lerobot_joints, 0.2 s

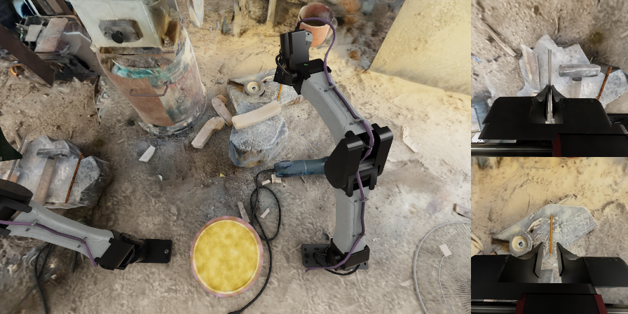R joints 18 135 126 -33 21 23, 598 -163 127, 77 -12 -63, -20 -98 -7, 29. L joints 59 130 130 -75 21 56, 274 705 123, 43 1 -90, 1 -100 -1, 6. Camera 66 -3 704, 35 2 -94, 3 -100 -1
{"right_j1.pos": 18.0, "right_j2.pos": 135.5, "right_j3.pos": 125.8, "right_j4.pos": -32.6, "right_j5.pos": 20.5, "right_j6.pos": 22.6, "right_grip.pos": 34, "left_j1.pos": 59.4, "left_j2.pos": 130.5, "left_j3.pos": 130.0, "left_j4.pos": -74.9, "left_j5.pos": 21.4, "left_j6.pos": 56.4, "left_grip.pos": 6}

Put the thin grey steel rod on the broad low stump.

{"right_j1.pos": 18.0, "right_j2.pos": 135.5, "right_j3.pos": 125.9, "right_j4.pos": -32.6, "right_j5.pos": 20.5, "right_j6.pos": 22.6, "right_grip.pos": 34, "left_j1.pos": 60.0, "left_j2.pos": 131.2, "left_j3.pos": 129.0, "left_j4.pos": -75.0, "left_j5.pos": 20.6, "left_j6.pos": 57.8, "left_grip.pos": 0}
